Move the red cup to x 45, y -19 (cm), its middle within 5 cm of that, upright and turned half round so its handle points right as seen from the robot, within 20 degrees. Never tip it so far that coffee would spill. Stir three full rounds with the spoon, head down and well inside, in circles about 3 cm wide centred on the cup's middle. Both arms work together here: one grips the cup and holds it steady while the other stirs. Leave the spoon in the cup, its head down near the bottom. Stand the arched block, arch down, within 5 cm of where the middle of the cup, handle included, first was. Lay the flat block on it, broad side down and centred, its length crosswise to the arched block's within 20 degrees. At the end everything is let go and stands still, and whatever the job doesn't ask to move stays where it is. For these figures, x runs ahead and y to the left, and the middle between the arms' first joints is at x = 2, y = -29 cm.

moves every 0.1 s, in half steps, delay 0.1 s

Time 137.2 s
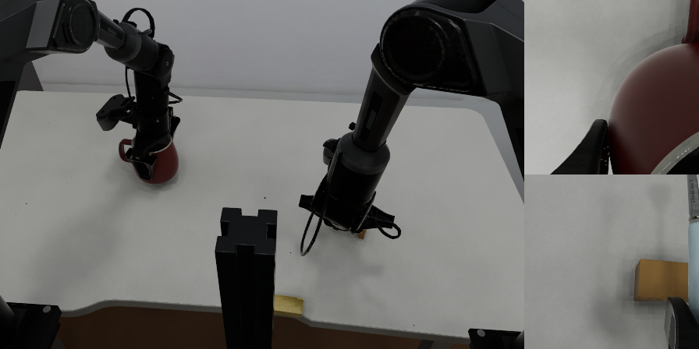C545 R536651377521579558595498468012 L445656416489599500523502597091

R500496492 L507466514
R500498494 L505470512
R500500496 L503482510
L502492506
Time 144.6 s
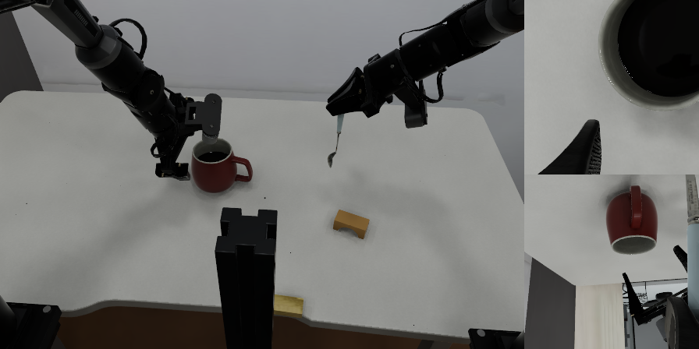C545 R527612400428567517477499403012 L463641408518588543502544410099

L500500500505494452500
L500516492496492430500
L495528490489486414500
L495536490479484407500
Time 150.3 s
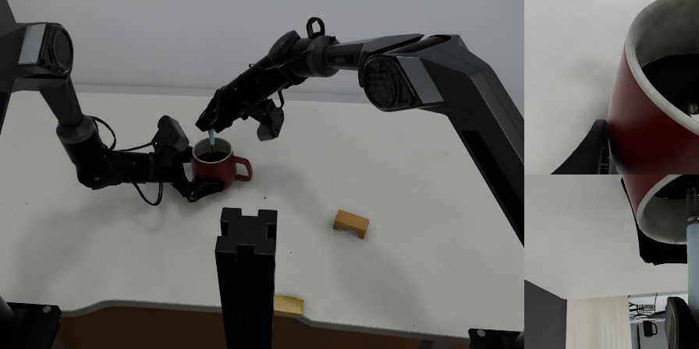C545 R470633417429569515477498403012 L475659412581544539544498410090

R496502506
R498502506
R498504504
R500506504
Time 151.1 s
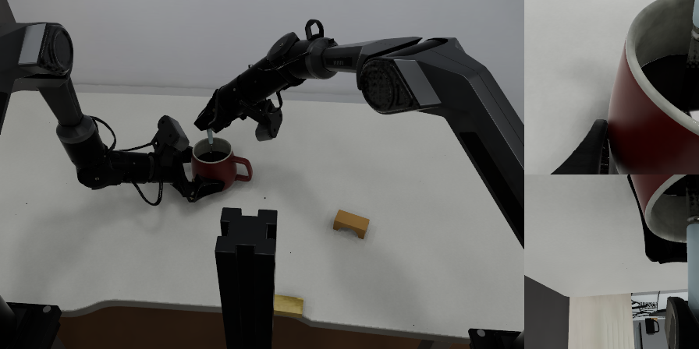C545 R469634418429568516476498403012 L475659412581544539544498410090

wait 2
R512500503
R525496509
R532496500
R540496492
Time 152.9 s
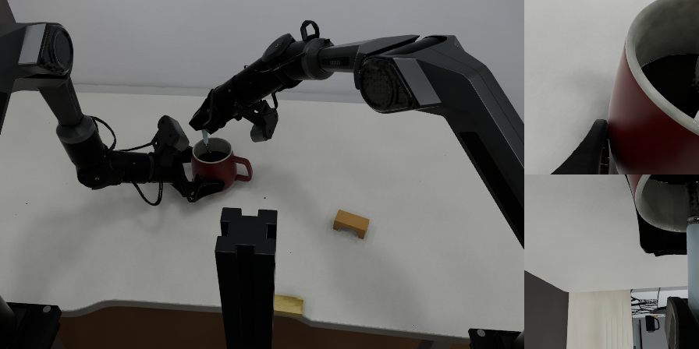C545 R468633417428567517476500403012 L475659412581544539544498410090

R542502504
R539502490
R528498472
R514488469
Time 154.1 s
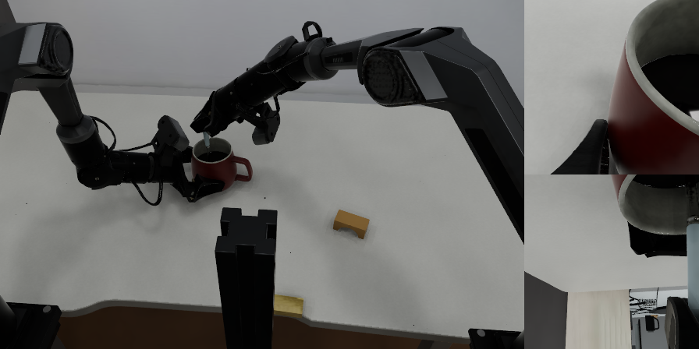C545 R467632415428567518476500403012 L475659412581544539544498410090

R523504523
R537502518
R542500504
R541500490
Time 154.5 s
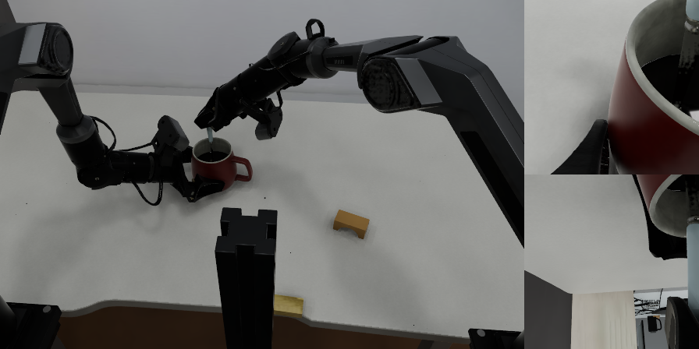C545 R470633418429568517476499403012 L475659412581544539544498410090

R529498474
R514490469
R496486472
R483484477
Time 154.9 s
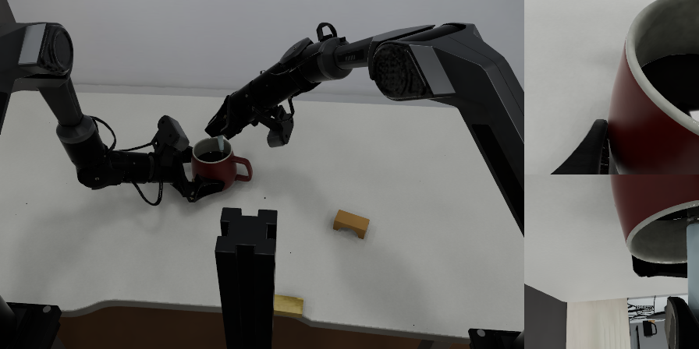C545 R475635414429569515477497403012 L475659412581544539544498410090

R471486486
R464488494
R469488512
R475490525
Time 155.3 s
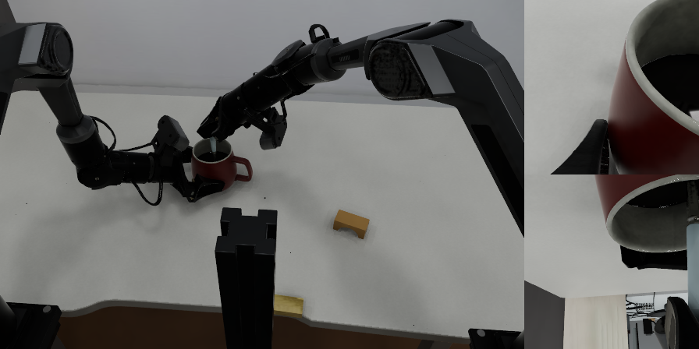C545 R470633412429568517476499403012 L475659412581544539544498410090

R494500530
R508504530
R523504523
R537502518
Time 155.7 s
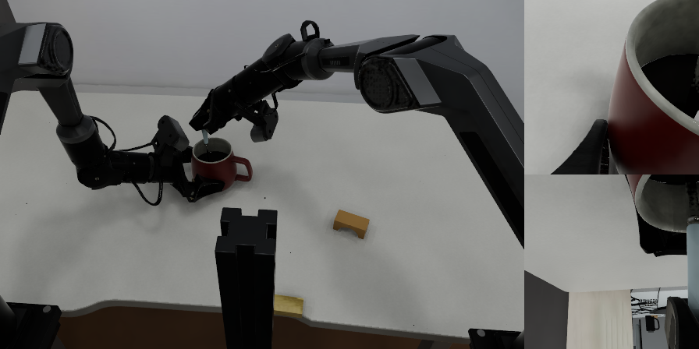C545 R468633417428567517476500403012 L475659412581544539544498410090

R542500504
R539500490
R529498474
R514488469
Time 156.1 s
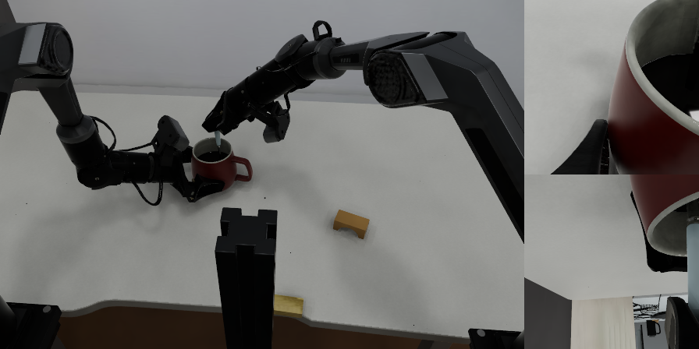C545 R473635417429569516476498403012 L475659412581544539544498410090

R507486480
R504484494
R502486500
R500488500
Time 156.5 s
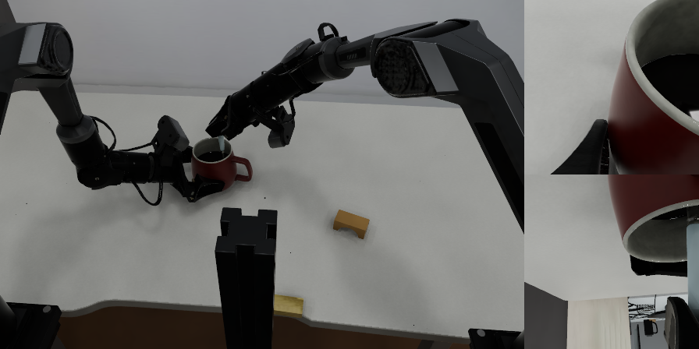C545 R475634414429569516476498403012 L475659412581544539544498410090

R500488500
R500488500
R500490500
R500496500
R502500500
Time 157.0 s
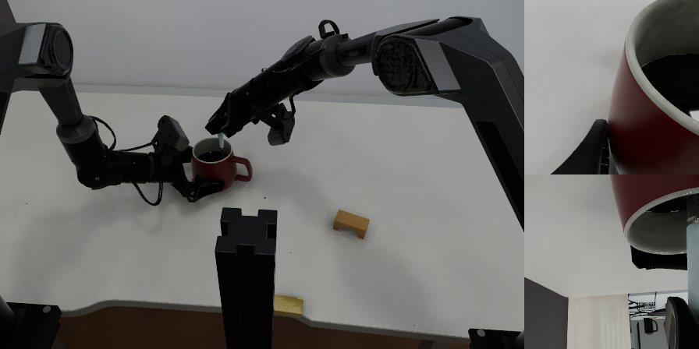C545 R475633414429568516476498403012 L475659412581544539544498410090

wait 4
R502502504498500504490
R502504506494500508490
R507508516489500517490
R511516525481500523490
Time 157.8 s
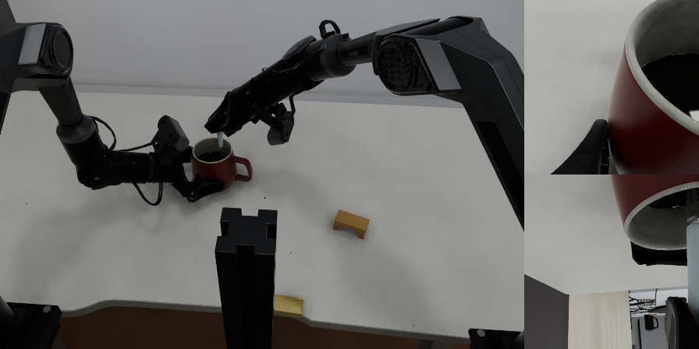C545 R475632414427567516476497403011 L475659412581544539544498410090

R516522529478498529490
R518522531476498531490
R513516521479498525490
R509512514483498519490
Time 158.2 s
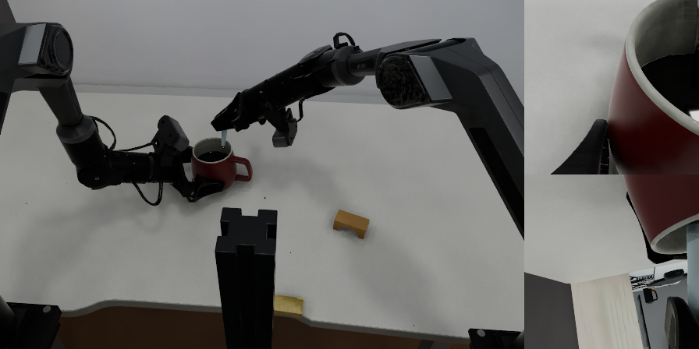C545 R477635420417555510477482404011 L475659412581544539544498410090

R502506504489498511490
R500506500492498506490
R502506498496498504537 L500500500500500500514
R502506498496498502537 L500500500500500500510
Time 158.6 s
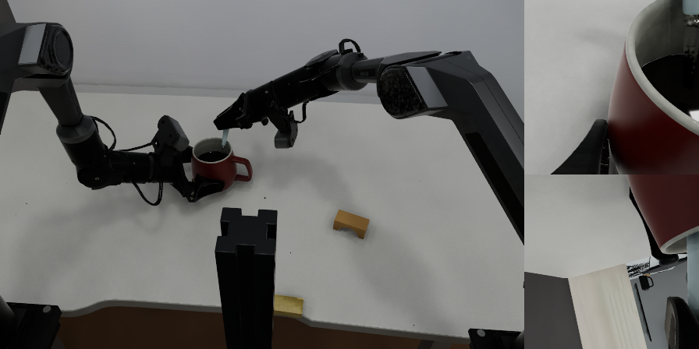C545 R477636421415553508478478405015 L475659412581544539544498410090

R502506498496500502528 L500500500500500500509
R504506498496500502509
R504506498
R502506498
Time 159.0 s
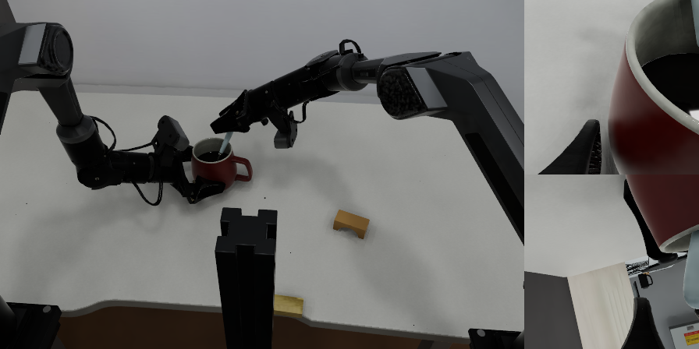C545 R477636420415552507478477405047 L474659412581545539544498410098

R500504500
hold
hold
hold
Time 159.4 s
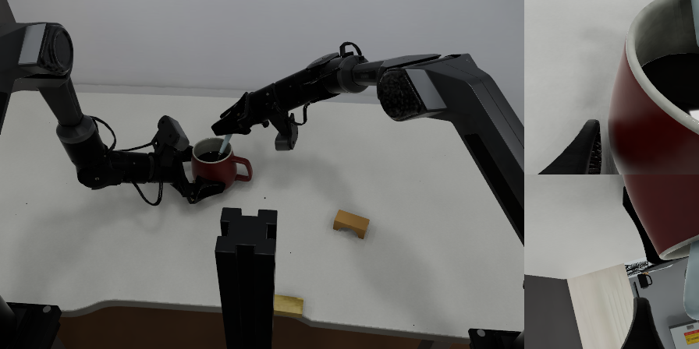C545 R478637420415552507478476405047 L474659412581545539544498410098

hold
R506490500
R512482499
R532462496 L494492496
R548442493 L488484495
R575426482496504498500 L473466488
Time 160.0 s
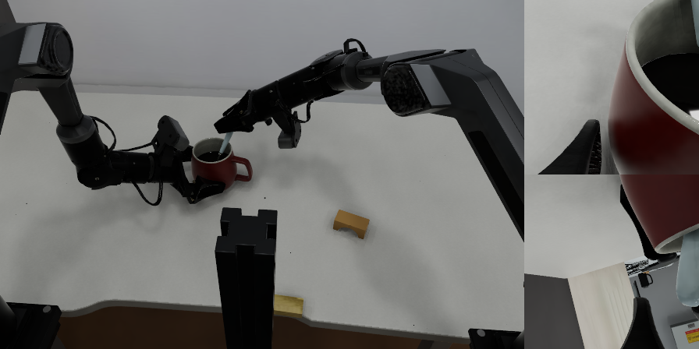C545 R480634420415552506478475406047 L474659412581545539544498410098

R595422475492508496500 L461446480
R616430457484516495500 L452434467500502506500
R629440444480522493500 L449428455501502510500
R640448434478528493500 L464444432500504530460
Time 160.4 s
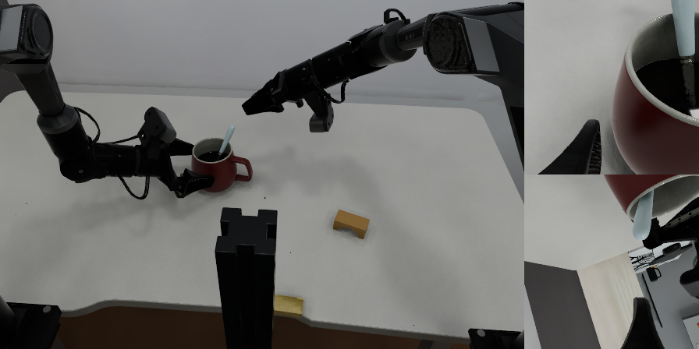C545 R496621416416553509471468410047 L469651410580546540545498411098

R644452430480530493500 L477464413501508548460
R646454429482534495500 L502488396504516572468
R646454431486538495500 L522502391507524584488
R646456431490542497500 L542508399511534590500
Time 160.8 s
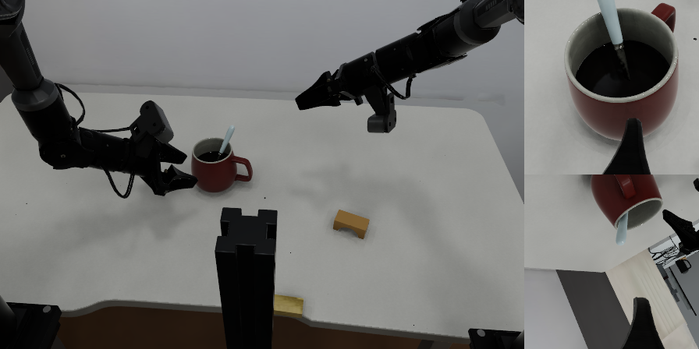C545 R519612405419557517455459421047 L466645396566566535539510408056

R646456431492546496500 L553510409513542587500
R648458431496550496500 L574510428513546581500
R648458433500554496500 L589508439508548578500
R646460431504558496500 L581502477509534560500
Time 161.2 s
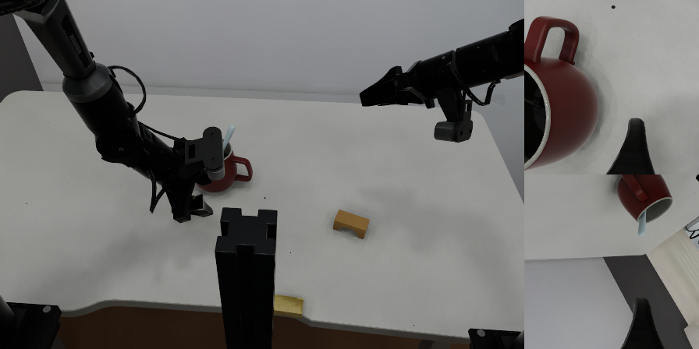C545 R547602393428558537433456439047 L479648380533591527499528404055

R598476454502540496500 L574496490500524540500
R547492475502520496500 L542500494495512522500
R562486468502528496500 L567508482486518529500
R590478455504540494500 L605510484478522527500
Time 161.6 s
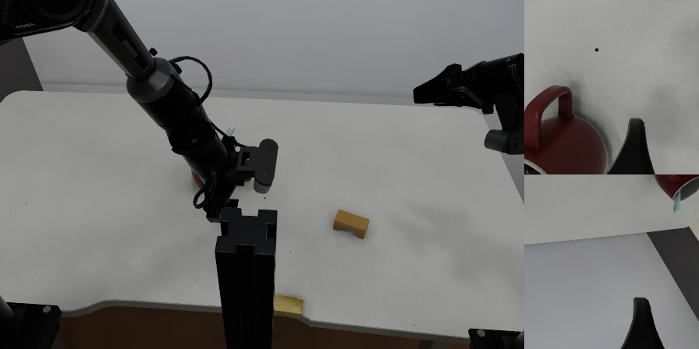C545 R559598388436558551423458451047 L489646380520594526485530406055

R611472446508550494500 L634508492473522526500
R588482455506540494500 L634506500469520514500
R560492464504530494500 L626508503464518506500
R529500478502516496500 L615508505464518496500
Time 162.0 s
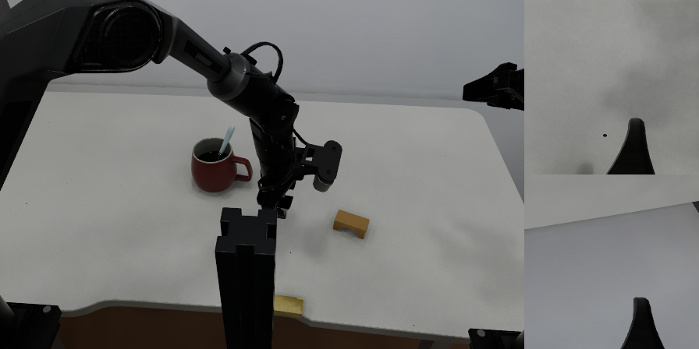C545 R576592381453557568412462470047 L514648382512599510472513405055

R513504487500508496500 L609506506465520488500
R506506494 L592504505471522484500
R502506494 L579502507475520483500
R502508494 L550502505481516487500
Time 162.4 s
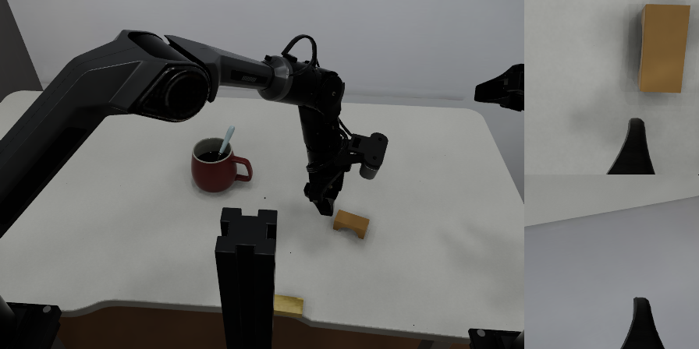C545 R577592380455556569411463472047 L531650383520598494464502407055

R502508494 L528500504485512491500
R502506496 L510500499492508496500
R502504498 L500500500496506498500
L494498500
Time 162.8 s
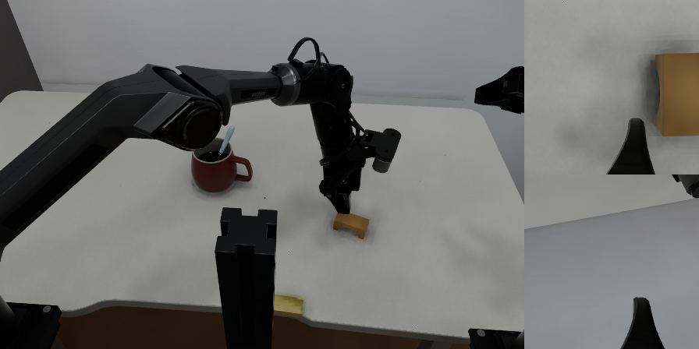C545 R577593379456557569411463474047 L537650384525596487459498409055

L494498502
L494498502
L494498502
L494498502
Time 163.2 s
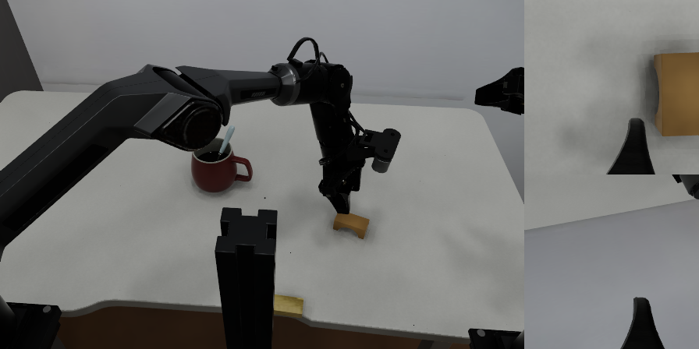C545 R578593379456557569411463474047 L537650384525596486458498409055

hold
hold
hold
hold
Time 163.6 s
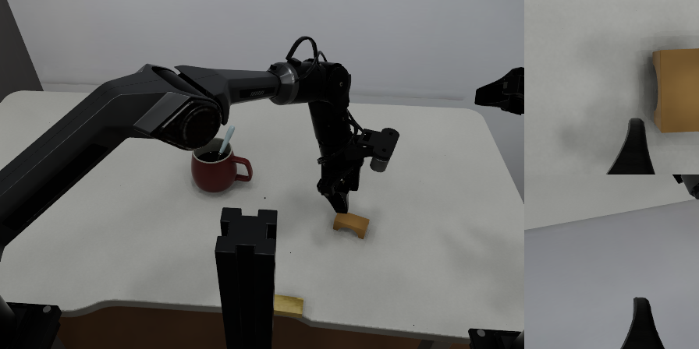C545 R578593379456557569411463474047 L537650384525596486458497409055

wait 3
L504508496
L508516492
L513536487
L519554481
